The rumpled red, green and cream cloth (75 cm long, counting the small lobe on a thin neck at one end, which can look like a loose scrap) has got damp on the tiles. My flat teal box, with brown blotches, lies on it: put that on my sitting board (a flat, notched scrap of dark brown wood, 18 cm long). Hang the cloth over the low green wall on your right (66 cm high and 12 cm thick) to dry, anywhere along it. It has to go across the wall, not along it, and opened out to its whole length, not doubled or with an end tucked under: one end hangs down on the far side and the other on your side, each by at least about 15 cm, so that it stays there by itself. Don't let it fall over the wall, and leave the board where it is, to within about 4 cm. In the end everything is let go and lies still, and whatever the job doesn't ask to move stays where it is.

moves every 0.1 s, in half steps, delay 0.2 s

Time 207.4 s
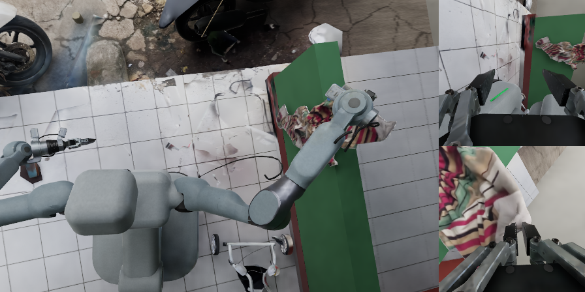C582 R660702295571566523533440573009e557673207 L388827268590540519540409506071e309730192

R563490504502496488491
R577494500501496485491
R550492499501498489491
R546502499502496492491
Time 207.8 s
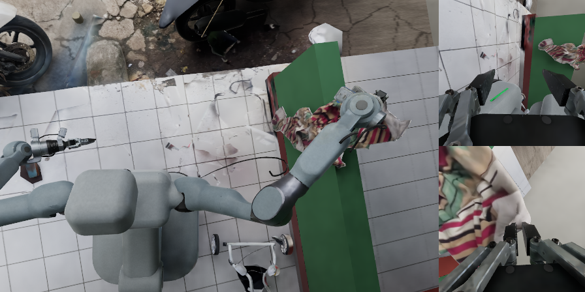C582 R672700295576559525525437573009e560676209 L388827268590540519540409506071e309730192

R559512504502494492491
R572522502502496492491
R547512500501498494491
R543514500501498494491
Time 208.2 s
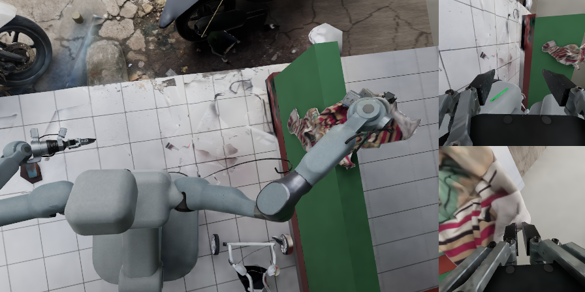C582 R683702296579554529519434573009e564680211 L388827268590540519540409506071e309730192

R551526507501496494491
R561542505503496495491
R540524501
R536522501502498496491
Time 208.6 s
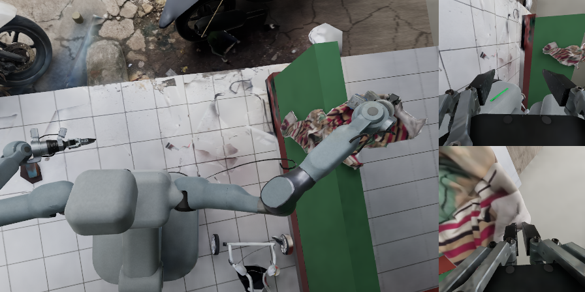C582 R693708297580551531514433573009e568685214 L388827268590540519540409506071e309730192

R543532505501496494491
R550548504500496496491
R533530502
R527518501502498496491
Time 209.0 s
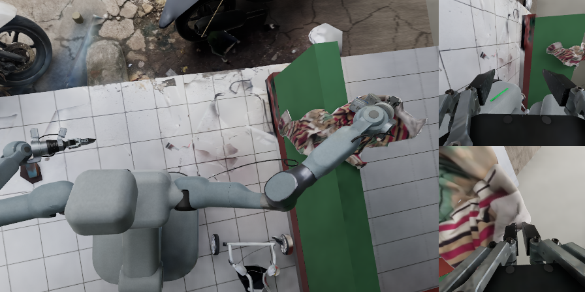C582 R701717298580549534511432573009e572691217 L388827268590540519540409506071e309730192

R523518503
R521526502
R519518503
R516510504501498498491
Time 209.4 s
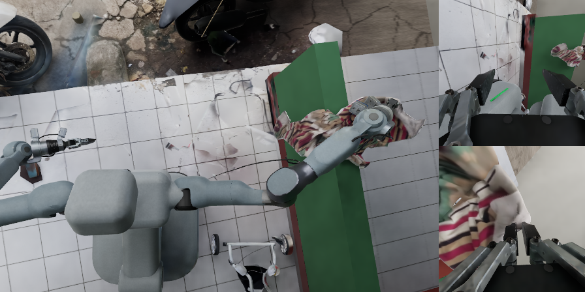C582 R706723299580548535509432573009e575695219 L388827268590540519540409506071e309730192

R512508502
R509508500
R508506502
R509508505501498498491
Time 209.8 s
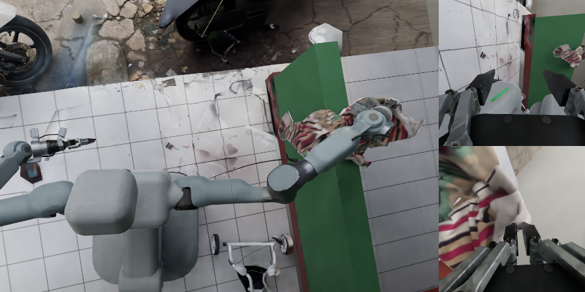C582 R709726299580548536508432573009e576698222 L388827268590540519540409506071e309730192

R509508505
R506504501
hold
R499494502
